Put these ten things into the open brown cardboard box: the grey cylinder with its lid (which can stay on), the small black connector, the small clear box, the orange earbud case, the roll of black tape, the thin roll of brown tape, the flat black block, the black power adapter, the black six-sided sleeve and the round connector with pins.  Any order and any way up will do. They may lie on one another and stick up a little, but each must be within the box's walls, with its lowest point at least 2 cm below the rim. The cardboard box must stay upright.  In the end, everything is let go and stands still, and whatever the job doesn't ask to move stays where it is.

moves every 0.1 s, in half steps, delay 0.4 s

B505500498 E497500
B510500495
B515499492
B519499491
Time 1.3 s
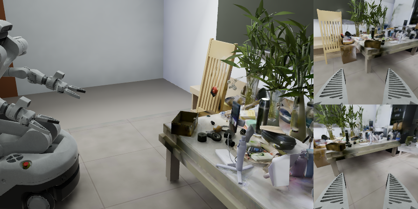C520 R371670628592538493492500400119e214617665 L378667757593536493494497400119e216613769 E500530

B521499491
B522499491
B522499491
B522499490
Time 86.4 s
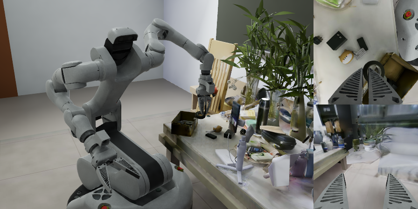C520 R475670501562538431426500433119e388617636 L574681710500600494402499478015e504546719 E500530

L464500557497536494500
L467510554498532496500
L467520551498530496500
L476530541499526499500
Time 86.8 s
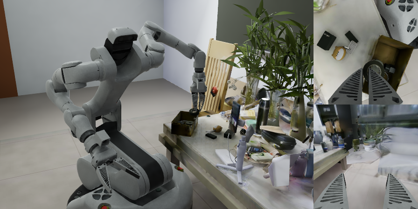C520 R475670501562538431426500433119e388617636 L566681720501600491400502504015e494550721 E500530

L480536533499522499500
L490540523500516497500
L492542514500510497500
L499542507e517518508
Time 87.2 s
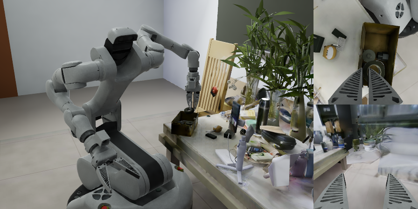C520 R475670501562538431426500433119e388617636 L559685730501599489403504524015e490555723 E500530

L503536503e521514506
L503522506
L502520507
L502520504
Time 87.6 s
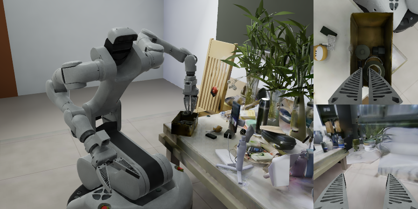C520 R475670501562538431426500433119e388617636 L557693733502599488405506530015e491560724 E500530

L503520503
L503516506501502501500
L503510506
L502508504
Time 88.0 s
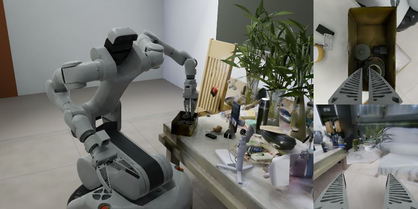C520 R475670501562538431426500433119e388617636 L557697733502599488405505531015e493562725 E500530

L497512503
L497514503501502501500
L497512503
L499506504
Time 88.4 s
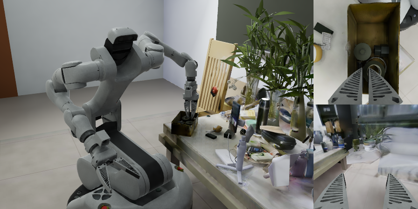C520 R475670501562538431426500433119e388617636 L558699733501599488405505531014e494564726 E500530

L500502506
L500502506
L500502506
hold
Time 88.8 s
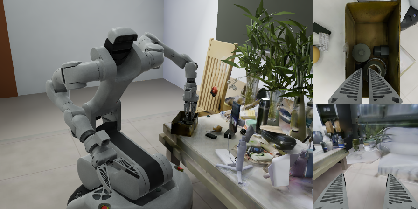C520 R475670501562538431426500433119e388617636 L557701732500599488405504532014e494565726 E500530

hold
hold
L501498501499500501514
L501496501499500501513
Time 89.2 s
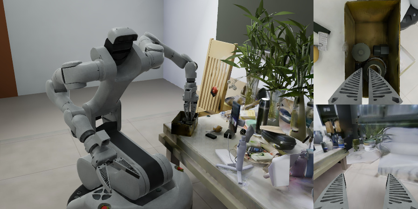C520 R475670501562538431426500433119e388617636 L557702733500599488405504532014e495565726 E500530

L494480495499500501509
L488464492499500504500
L494444492
L507430490
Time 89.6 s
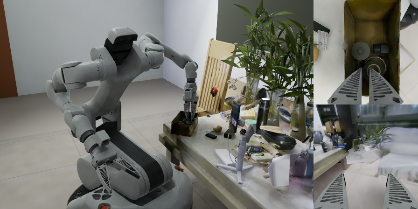C520 R475670501562538431426500433119e388617636 L557702734500599489405504532025e495564726 E500530

L528440482503502500500
L541456476504504498500
L534472477
L540488472503504500500
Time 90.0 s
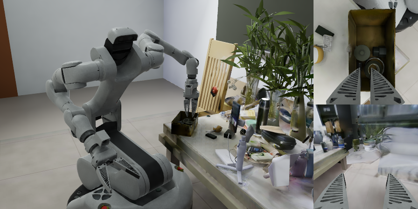C520 R475670501562538431426500433119e388617636 L558692731499599488405503532026e495560725 E500530

L554496465506506500500
L538498470
L534500472501504501500
L544500467503504500500
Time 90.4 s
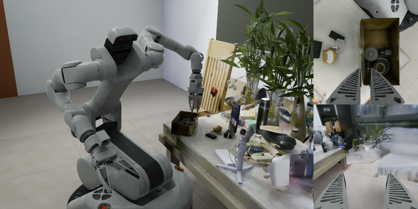C520 R475670501562538431426500433119e388617636 L566685727500600491406503534026e498555723 E500530

L552500461503506500500
L548500463504506501500
L545500466504506501500
L543500466
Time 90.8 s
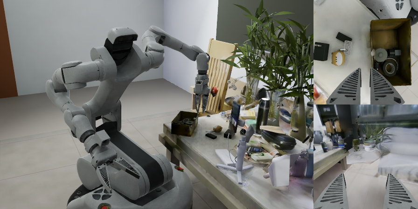C520 R475670501562538431426500433119e388617636 L577685721501600494408503538026e506556723 E500530

L540502469503504500500
L538504470503504500500
L536506473503504500500
L532506480
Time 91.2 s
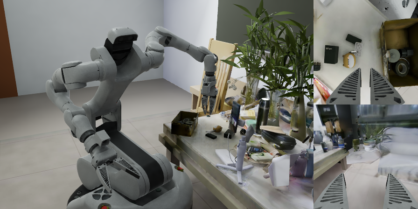C520 R475670501562538431426500433119e388617636 L585685715501600497409502542026e513557722 E500530

L521504489501502501500
L517504491503502500500
L518504489
L517504491
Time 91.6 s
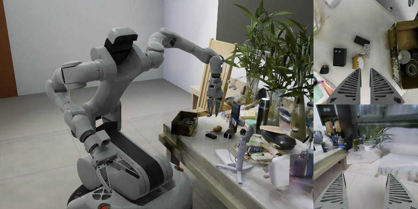C520 R475670501562538431426500433119e388617636 L593686709501600498410502544026e519558721 E500530

L515504492501502501500
L508502497
L506504497
L503508497
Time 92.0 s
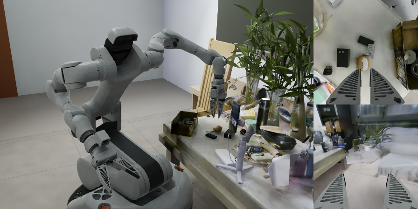C520 R475670501562538431426500433119e388617636 L596687708501600499410502544026e523559720 E500530

L503510497
L504510498
L504508498501502501500
L503504500
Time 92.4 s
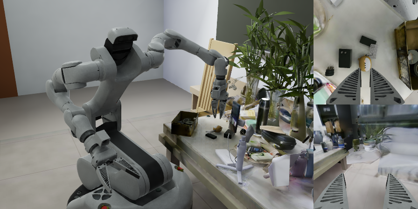C520 R475670501562538431426500433119e388617636 L597688706501600500411501545026e525560720 E500530

hold
hold
hold
hold
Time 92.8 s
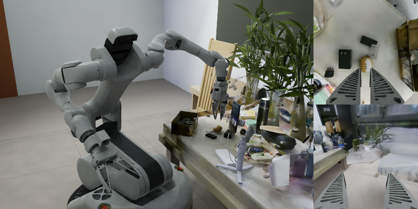C520 R475670501562538431426500433119e388617636 L598690706501600500411501546026e526560719 E500530

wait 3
L504516498500498497540
L508532497500496497540
L508538497500496497528
L508538497500496497509
L504536498
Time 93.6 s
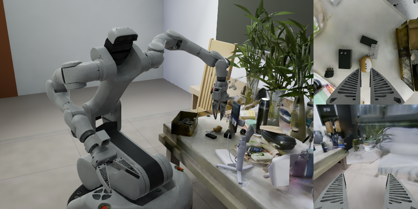C520 R475670501562538431426500433119e388617636 L598691706501600500411500546042e527561719 E500530

L504532498
L504520498
L506518497
L504518498e503520503
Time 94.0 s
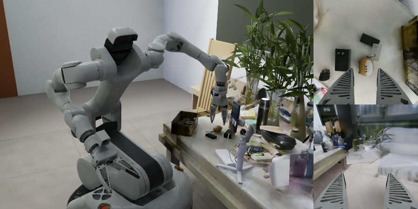C520 R475670501562538431426500433119e388617636 L598699706501600500410501544069e529563719 E500530

L504518498e503520503
L506510497
L504508498
L503510500499498501500
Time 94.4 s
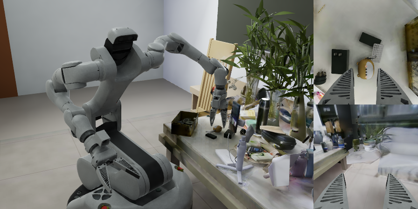C520 R475670501562538431426500433119e388617636 L598703706501600501410501544069e531565719 E500530

L501512501
L498512496
L497508492
L501504493
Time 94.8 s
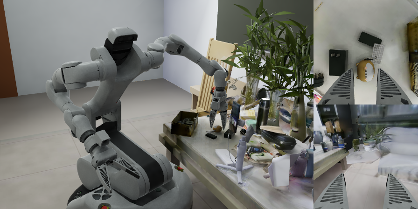C520 R475670501562538431426500433119e388617636 L598705707501600501410501543069e531567719 E500530

L503502494
L503500494
L503500494
L503500494
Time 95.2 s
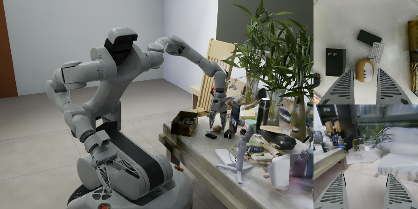C520 R475670501562538431426500433119e388617636 L597707707500600501410500543069e532568719 E500530

L501500496
hold
hold
hold
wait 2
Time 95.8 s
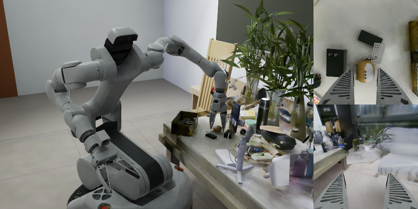C520 R475670501562538431426500433119e388617636 L598707706501600500410501543069e532568719 E500530

L500500500501500501495
L500500500501500501495
L500500500500500500492
L500498503500500500492
L500498503500500500492
L500500500500500500492
L499500499500500500492
L499500499500500500492
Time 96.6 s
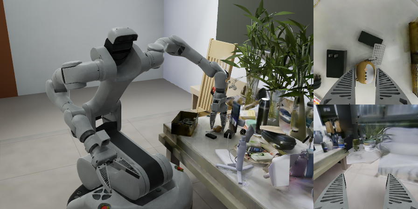C520 R475670501562538431426500433119e388617636 L598707706500600500410500543057e532568718 E500530

L500500500500500500495
L500500500500500500495
L494480500501500501506
L489460503
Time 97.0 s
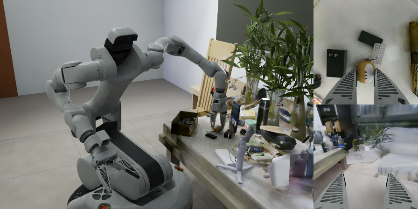C520 R475670501562538431426500433119e388617636 L598707706501600500410500543051e532568719 E500530

L495448506
L503442506
L504466501
L497492500
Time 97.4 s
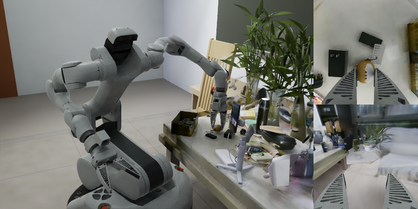C520 R475670501562538431426500433119e388617636 L598703705500600500410500544051e531567719 E500530

L494500500
L494500500
L496502502
hold
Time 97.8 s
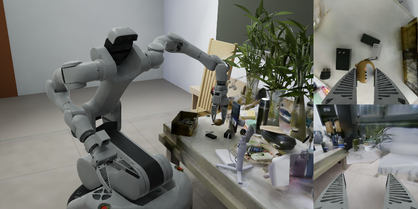C520 R475670501562538431426500433119e388617636 L599696706501600501410500543051e528564720 E500530

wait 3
L474466514
L449432529499496501500
L437442542500494500500
L437466548501494499500
L451478539
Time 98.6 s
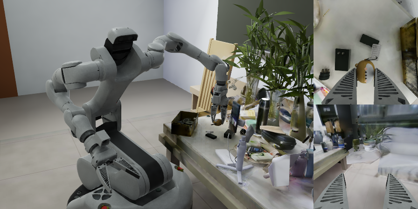C520 R475670501562538431426500433119e388617636 L597694706500600501410500544051e525562720 E500530

L454484542501496499500e452474502
L447488546501494499500e448476501
L453492539
L453494536501496499500
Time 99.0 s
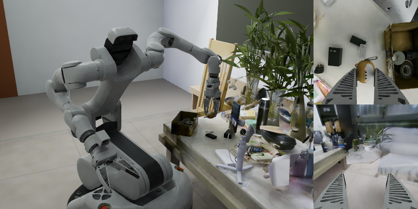C520 R475670501562538431425500433119e388617636 L585685713500600500408500540051e513557722 E500530

L448494542501496499500
L462494533
L464496530
L455498534501498499500
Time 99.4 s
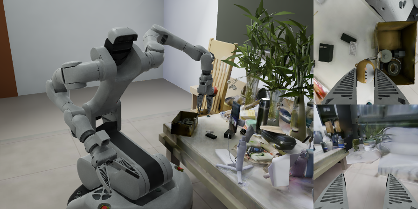C520 R475670501562538431425500433119e388617636 L575683720500600500407500537051e504553722 E500530

L449502540501496499500
L453504539501496499500
L460512534503496497500
L463520531e460518502
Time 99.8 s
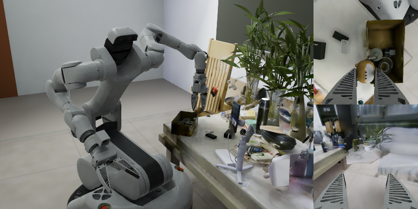C520 R475670501562538431426500433119e388617636 L566683726500600500407500536051e496552722 E500530

L473528524e470526505
L480532519499498499500
L488532516
L492530512
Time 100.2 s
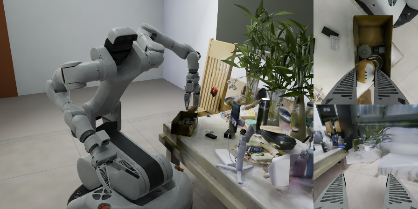C520 R475670501562538431426500433119e388617636 L557685732501600501406501533051e489552722 E500530

L498528509
L500524508
L502520507
L504512504
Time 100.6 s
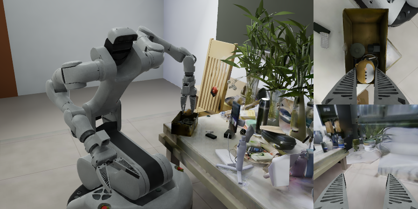C520 R475670501562538431426500433119e388617636 L553691735501600500405501532051e486556723 E500530

L503510503
L502512504
L500512506
L502512504
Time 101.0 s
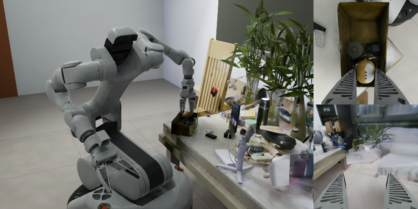C520 R475670501562538431426500433119e388617636 L552695736501600500405501532051e486559723 E500530

L500514503501500501500
L502510504
L503506506
L503502506
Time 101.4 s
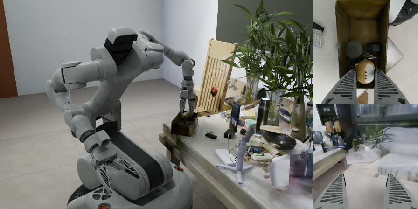C520 R475670501562538431426500433119e388617636 L552697736501600500405501532051e486560724 E500530

L503502506
L503502506
L503502506
L502502504
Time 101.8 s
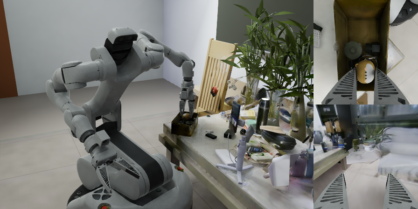C520 R475670501562538431426500433119e388617636 L552698736500600500405500532051e487561724 E500530

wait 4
L500498500500500500514
L500496500500500500511
L496478499499500501507
L491462495
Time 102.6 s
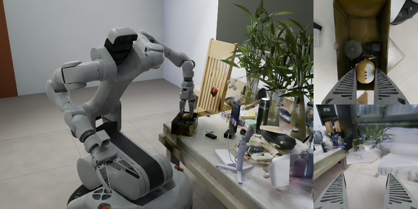C520 R475670501562538431426500433119e388617636 L552698736500600500405500532051e487561724 E500530

L503448481499502501500
L519440471499504501500
L536456457500508500500
L545478449500510500500
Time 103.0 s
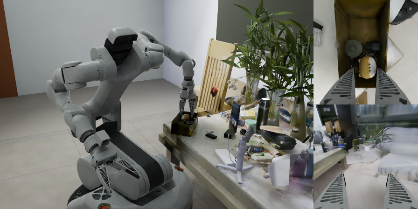C520 R475670501562538431426500433119e388617636 L552695737500600501405500532061e487559723 E500530

L536490455500506500500
L536496455500506500500
L542498446497510500500
L529500459497508500500
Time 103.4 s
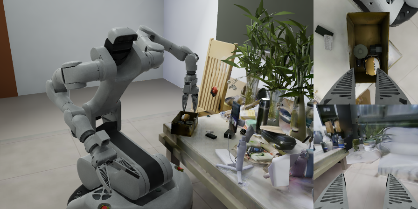C520 R475670501562538431426500433119e388617636 L558686730500600501407500536061e489554722 E500530

L529500459497506500500
L538500450500508500500
L543500442497510500500
L540500445497510500500
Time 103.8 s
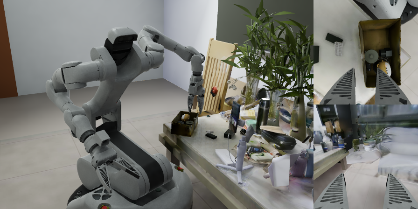C520 R475670501562538431426500433119e388617636 L565686722501600501409500541061e495554723 E500530

L539502449497508500500e545498498
L538504450499508499500e547498497
L535506456500508500500
L532508459499506501500
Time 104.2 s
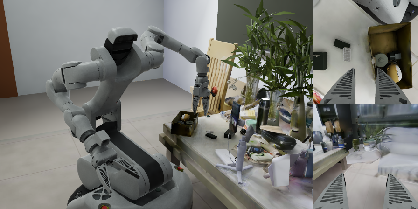C520 R475670501562538431426500433119e388617636 L573686714501600501411500546061e502555723 E500530

L530512462499506501500
L526514466
L517510475499504499500
L512512481
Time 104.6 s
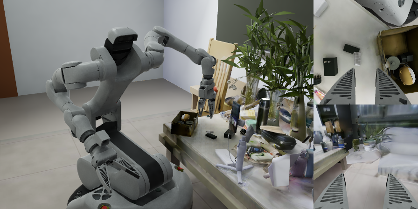C520 R475670501562538431426500433119e388617636 L581687705501600501414500551061e511556723 E500530

L511514485
L511514485499502499500
L508510491
L504510496500502500500
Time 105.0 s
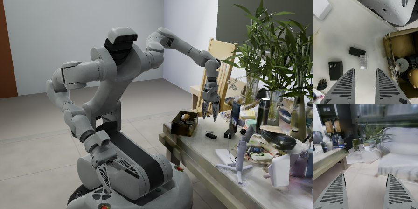C520 R475670501562538431426500433119e388617636 L584689701501600500415501553061e515558722 E500530

L503510497
L501512496
L500512497499502501500
L500512497
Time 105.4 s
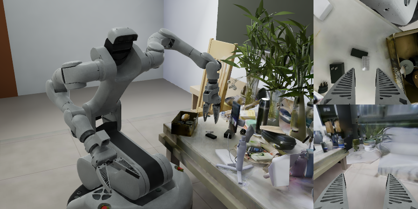C520 R475670501562538431426500433119e388617636 L585692700501600500416501554061e517559722 E500530

L501508496
L501502496
hold
hold
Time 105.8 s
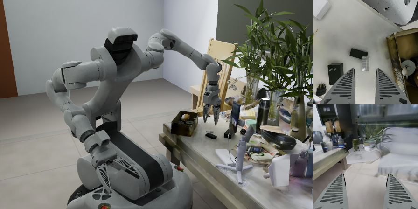C520 R475670501562538431426500433119e388617636 L585694700500600500416500554061e519560722 E500530

hold
hold
hold
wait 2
L503518497501500499487
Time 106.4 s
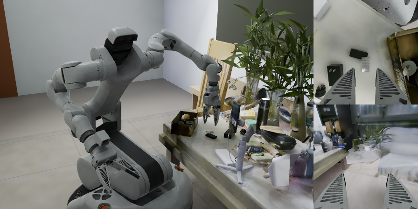C520 R475670501562538431426500433119e388617636 L585695699500600500416500554061e519561722 E500530

L505536494500500497487
L504540496499498499494
L503534500
L504520501
L503518500
L500522503
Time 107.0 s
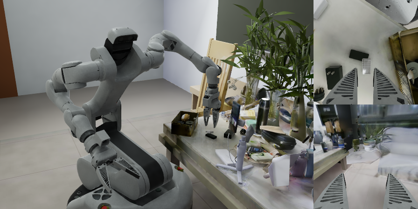C520 R475670501562538431426500433119e388617636 L585700698501600499416501554047e521562722 E500530

L500522503
L501512501
L501510501e500514503
L497512503501500501500e500514503
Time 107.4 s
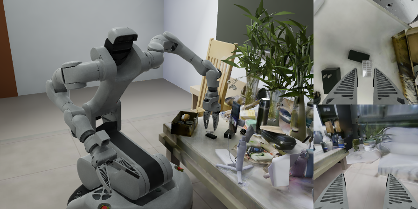C520 R475670501562538431426500433119e388617636 L585705698501600499416502554047e523564722 E500530

L497510503
L499510501
L497512503
L499510501
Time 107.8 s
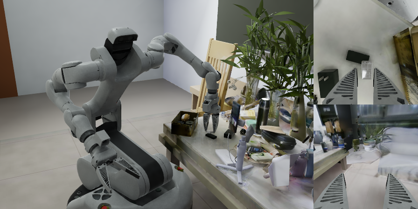C520 R475670501562538431426500433119e388617636 L585707699501600499416501554047e524566722 E500530

L500506503
hold
hold
hold
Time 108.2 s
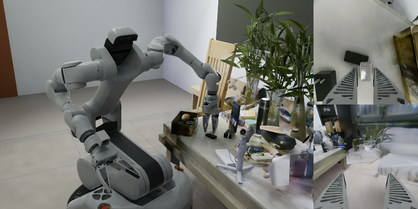C520 R475670501562538431426500433119e388617636 L584709699501600499416501555047e524567722 E500530

hold
L501500501501498501495
L501500501501500501495
L499500499500500500492
L499498499500500500492
L499498499500500500492
L500500500500500500492
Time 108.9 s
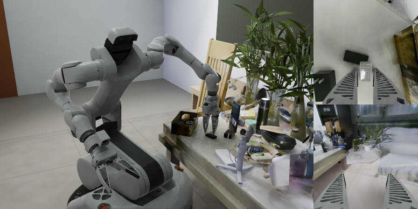C520 R475670501562538431426500433119e388617636 L585710699500600500416500554042e525568722 E500530

L499500501500500500492
L499500501500500500492
L499500501500500500495
L500500500500500500495
